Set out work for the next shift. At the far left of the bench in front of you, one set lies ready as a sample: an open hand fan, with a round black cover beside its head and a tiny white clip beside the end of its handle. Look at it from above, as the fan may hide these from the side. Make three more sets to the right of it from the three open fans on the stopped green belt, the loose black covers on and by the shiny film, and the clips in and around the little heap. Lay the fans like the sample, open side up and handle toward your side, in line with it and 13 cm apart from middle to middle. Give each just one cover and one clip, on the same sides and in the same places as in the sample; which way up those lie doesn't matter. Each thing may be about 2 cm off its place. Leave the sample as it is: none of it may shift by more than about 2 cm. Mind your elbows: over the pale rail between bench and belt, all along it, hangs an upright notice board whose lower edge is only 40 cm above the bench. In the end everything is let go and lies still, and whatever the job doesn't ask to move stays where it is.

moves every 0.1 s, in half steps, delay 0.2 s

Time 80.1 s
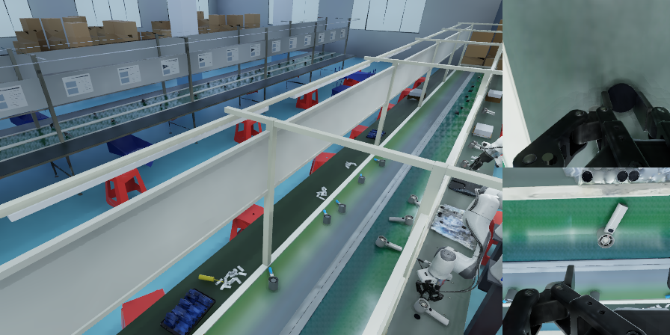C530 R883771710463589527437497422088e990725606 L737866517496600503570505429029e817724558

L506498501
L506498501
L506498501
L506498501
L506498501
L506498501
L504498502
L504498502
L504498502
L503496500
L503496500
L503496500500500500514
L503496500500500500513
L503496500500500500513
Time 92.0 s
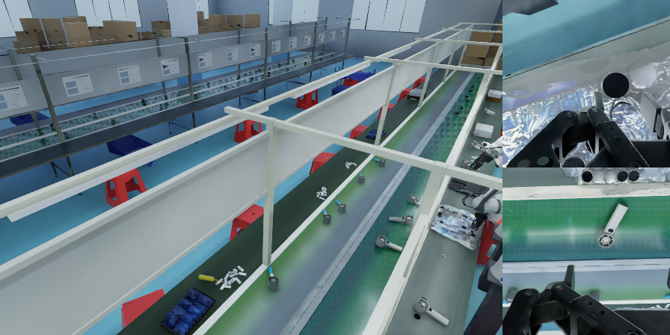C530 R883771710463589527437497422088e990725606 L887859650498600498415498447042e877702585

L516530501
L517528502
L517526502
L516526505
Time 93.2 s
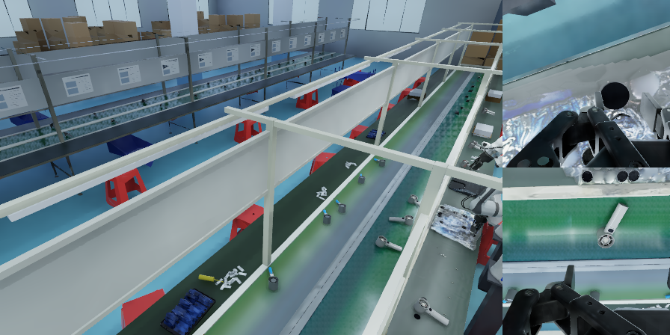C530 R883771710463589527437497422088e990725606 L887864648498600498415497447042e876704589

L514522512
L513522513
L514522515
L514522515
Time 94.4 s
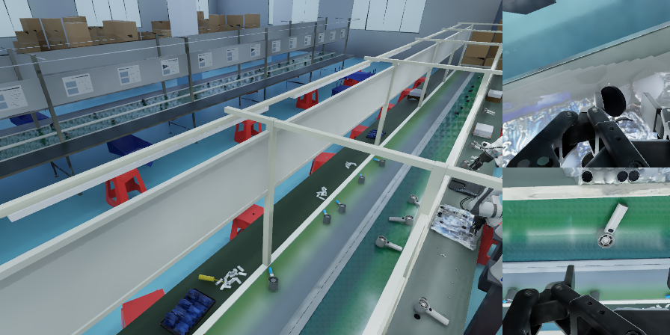C530 R883771710463589527437497422088e990725606 L887867648498600499415498447042e875705593

hold
hold
hold
L500500500500500500477
L500500500500500500477
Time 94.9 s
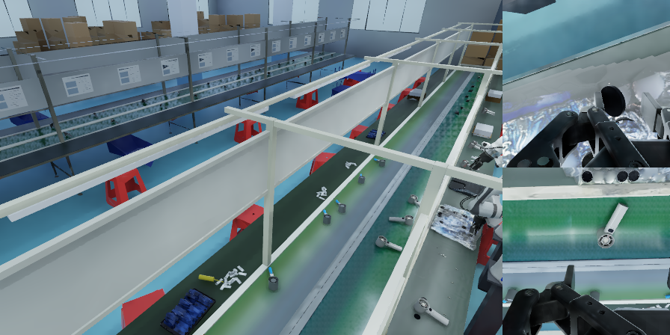C530 R883771710463589527437497422088e990725606 L887867648498600499415498447042e875705593

L500502500500500500480
L500504497500500500490
L502504496
L502504496
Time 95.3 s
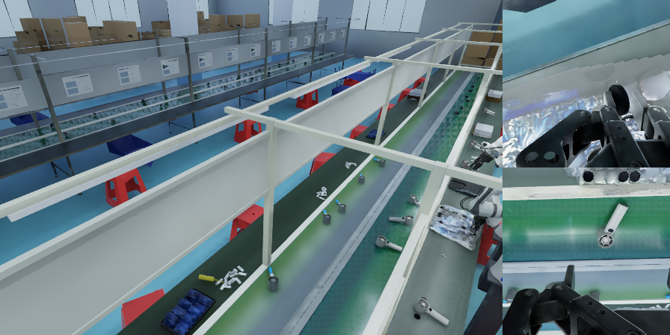C530 R883771710463589527437497422088e990725606 L886866649498600499415498447023e875705592

L502504496
L502504496
L502504496
L502504496
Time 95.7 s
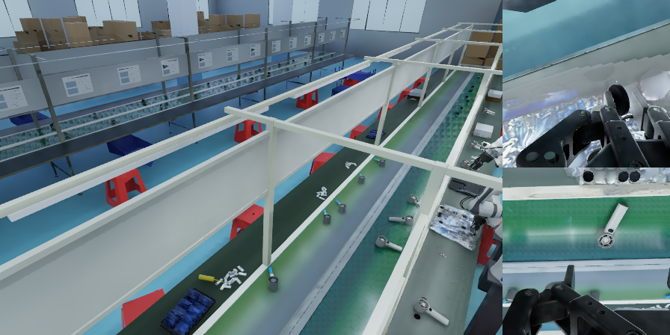C530 R883771710463589527437497422088e990725606 L886866649498600499415498447023e876705592

L502504496
L502504496
L502504496
L502504496
L502504496
L502504496
L502504496
L502494496
L502486496
L502470496
L502454499
L500450500
L497450502
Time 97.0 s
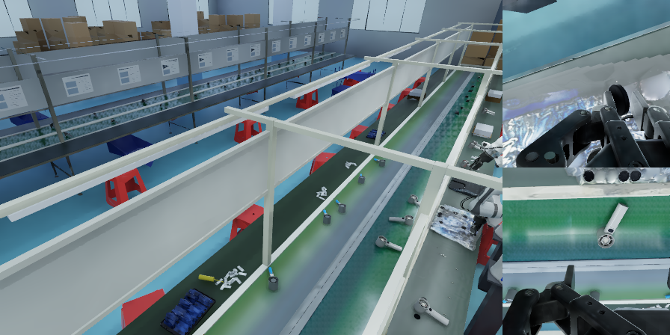C530 R883771710463589527437497422088e990725606 L887866648498600499415498447023e876705591

L495460504
L497472502
L497482500
L499488498
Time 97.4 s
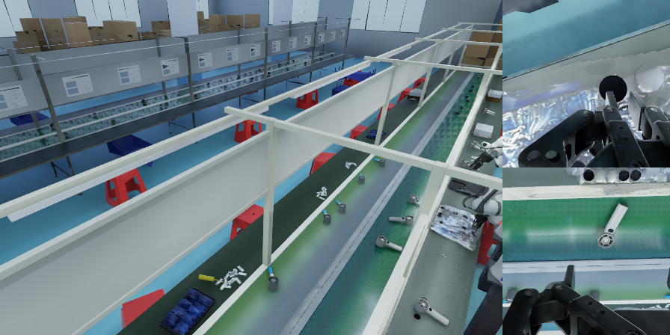C530 R883771710463589527437497422088e990725606 L887861649498600500416498446019e877703586

L500490500
L498490501
L500492503
L498492504
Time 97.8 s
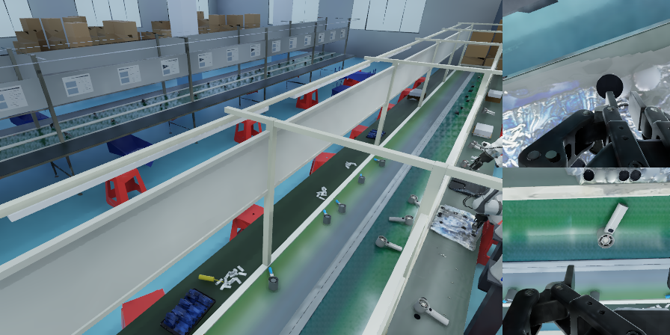C530 R883771710463589527437497422088e990725606 L887860648498600500415498447019e878702584

L501496504
L501498504
hold
hold
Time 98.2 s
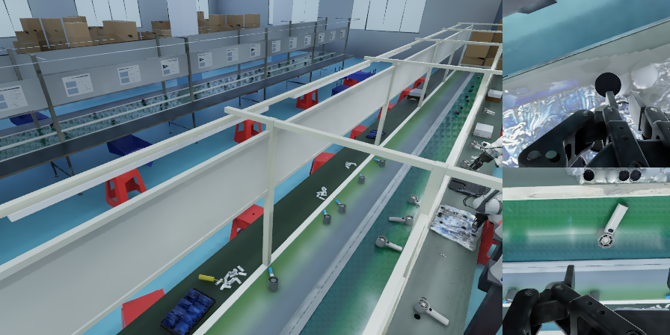C530 R883771710463589527437497422088e990725606 L886859648498600499415498447019e878702583

hold
hold
hold
hold
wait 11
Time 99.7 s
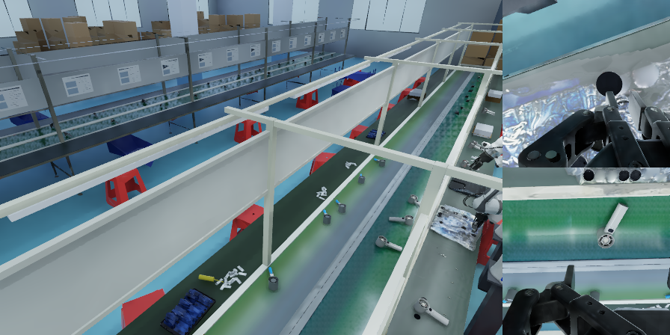C530 R883771710463589527437497422088e990725606 L887859649498600499415498447019e878702583

L498500501500490500527
L498502501499482498527
L498502504500470497524
L498502504500460497515
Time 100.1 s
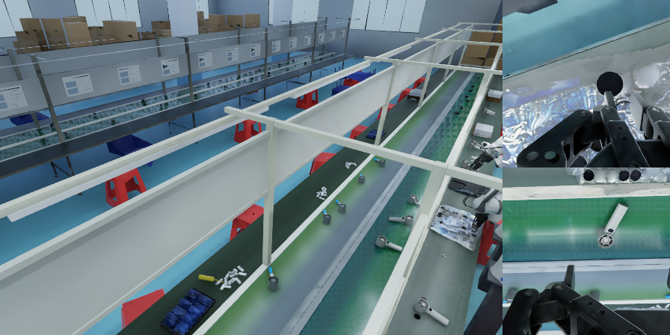C530 R883771710463589527437497422088e990725606 L887859649498600499415498447022e878702583

L496502505502454499506
L498504507502452499500
L498504507502454499500
L500504507502456499500
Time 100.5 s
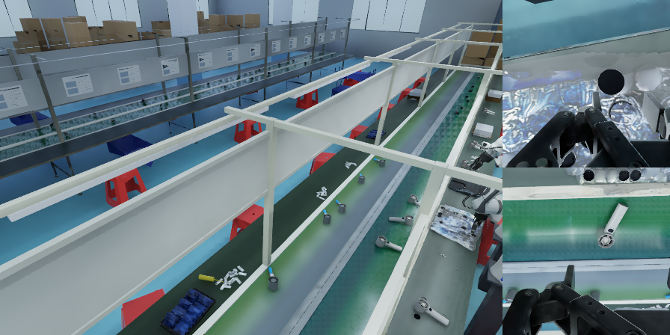C530 R883771710463589527437497422088e990725606 L886859649500600499426499432046e878702584

L502502506502464499500
L502502506502472499500
L504502505502480499500
L505500504502488499500
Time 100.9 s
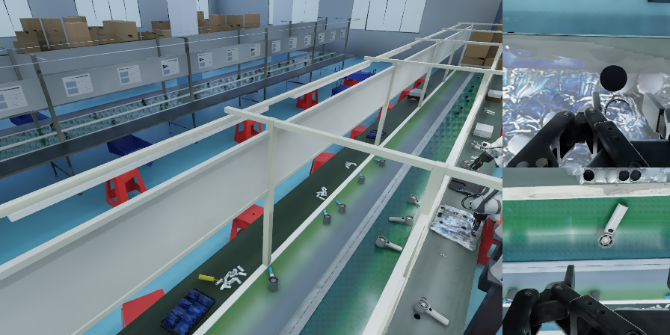C530 R883771710463589527437497422088e990725606 L886860650500600498440499420046e877702584

L504500502502492499500
L504500502503494500500
L504500502
L504500502
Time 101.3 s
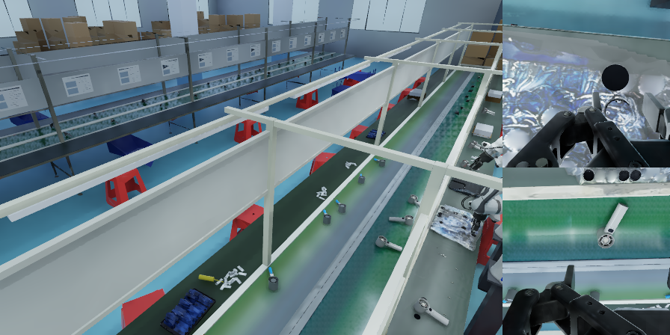C530 R883771710463589527437497422088e990725606 L885860650501600498445499417046e877702585

L504500502
hold
hold
hold
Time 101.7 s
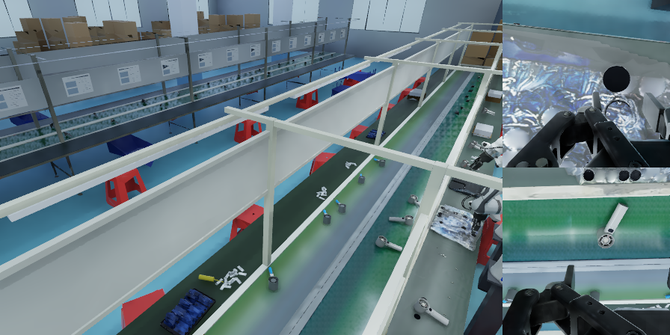C530 R883771710463589527437497422088e990725606 L886860650501600498446499416046e877702585

hold
hold
L498502497
L499500496
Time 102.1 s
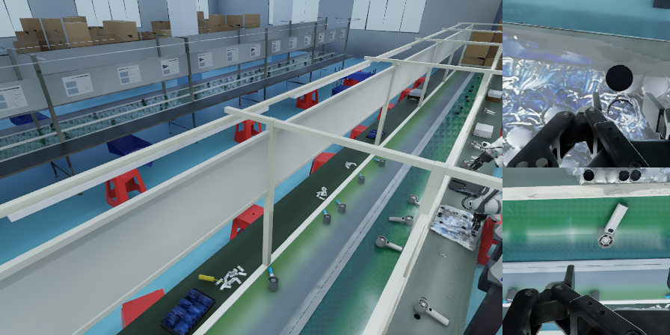C530 R883771710463589527437497422088e990725606 L886859651501600499446500416046e877702585

L499500496
hold
hold
hold
hold
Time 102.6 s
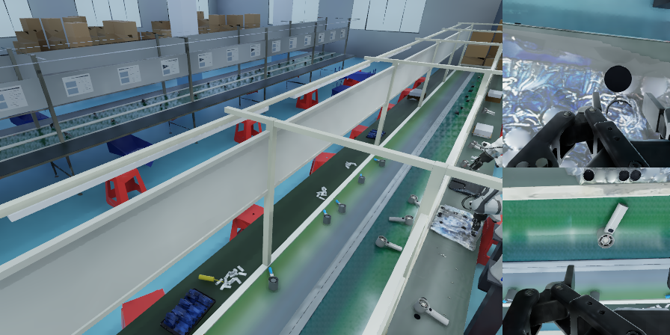C530 R883771710463589527437497422088e990725606 L886860650501600499446500416046e877702585

hold
L503502500
L507506500
L510508497
L513514497
L515516496
L514518499
L514518499
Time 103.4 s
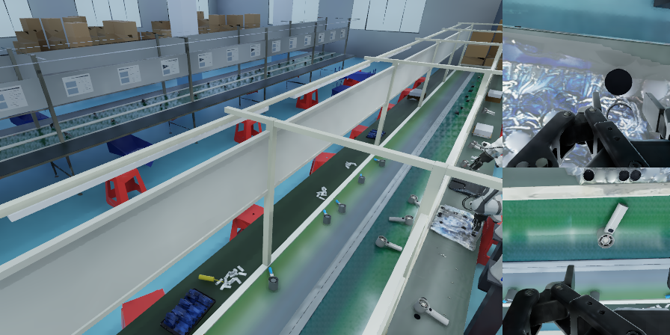C530 R883771710463589527437497422088e990725606 L887860650500600500446500416046e877703586

L514518499
L513518500
L510518500
L508518501
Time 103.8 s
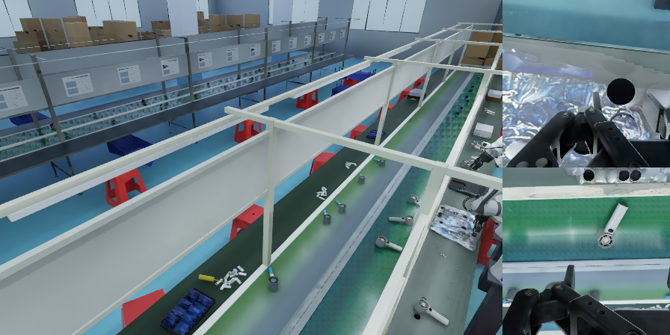C530 R883771710463589527437497422088e990725606 L889862649500600500446500416046e877703588

L504516502
L502516503
L499514506
L499514506
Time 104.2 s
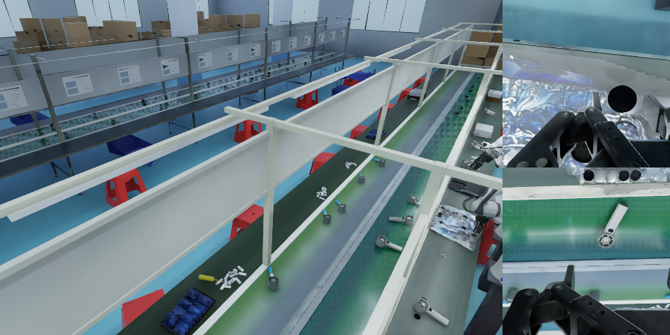C530 R883771710463589527437497422088e990725606 L890864649501600500446500416046e877704590

L500512507
L500512507
L500512507
L500512507
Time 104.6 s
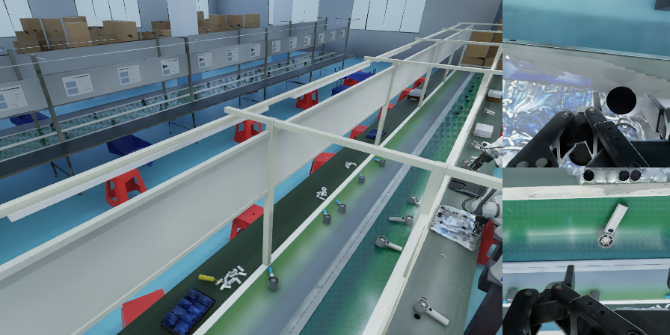C530 R883771710463589527437497422088e990725606 L890865648501600500446500416046e877705591

L500514510
L500514510
L500514510
L500514510
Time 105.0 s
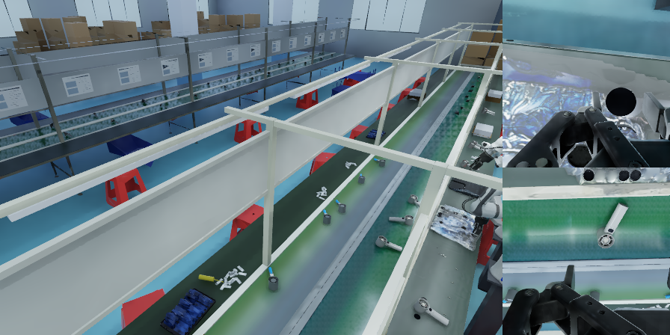C530 R883771710463589527437497422088e990725606 L889866648501600500446500416046e877705592

L500514510
L501514512
L501514512
L500514513
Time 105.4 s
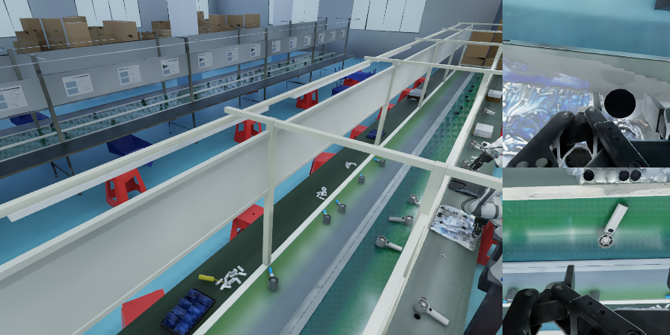C530 R883771710463589527437497422088e990725606 L889867648501600500446500416046e877706593

L500514513
L498516511
L498518511
L500500500500500500500
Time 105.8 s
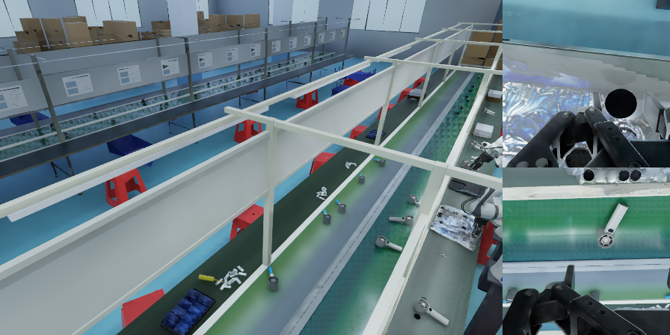C530 R883771710463589527437497422088e990725606 L889868648501600500446501416046e877706594

hold
hold
hold
L500500500500500500473
L500500500500500500473
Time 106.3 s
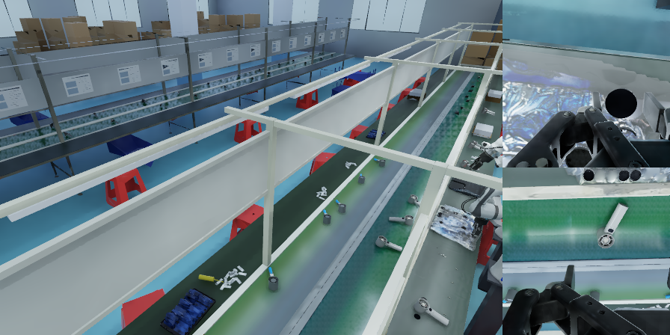C530 R883771710463589527437497422088e990725606 L889868648500600500446501416046e877706594

L500502500500500500476
L500498497500500500486
L500498500500500500492
L500498500500500500492
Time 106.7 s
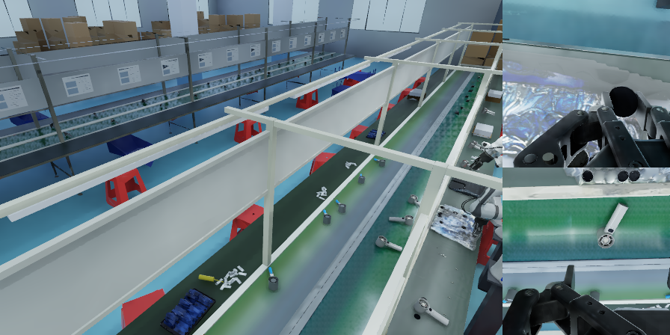C530 R883771710463589527437497422088e990725606 L889867648500600501446501416028e877705593

L500498500500500500492
hold
L500488500
L500480500
L500464500
L497450500
L493448498
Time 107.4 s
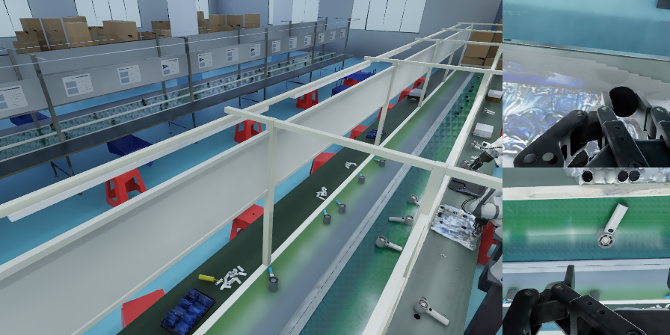C530 R883771710463589527437497422088e990725606 L890867648501600501446501416028e877705592

L490452493
L487466490
L487478487
L490486487494502502490
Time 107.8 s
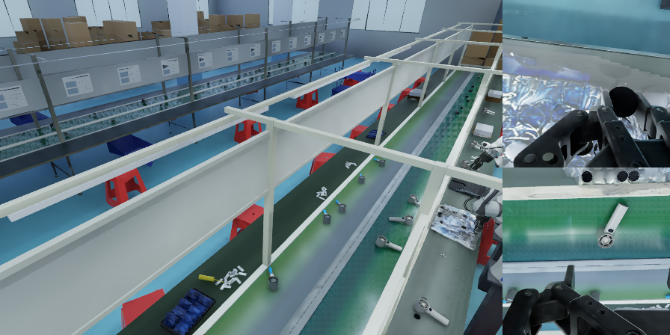C530 R883771710463589527437497422088e990725606 L890861649501600503447503415028e878703587

L492492489493502500490
L493492490494502499490
L492492493
L492492496
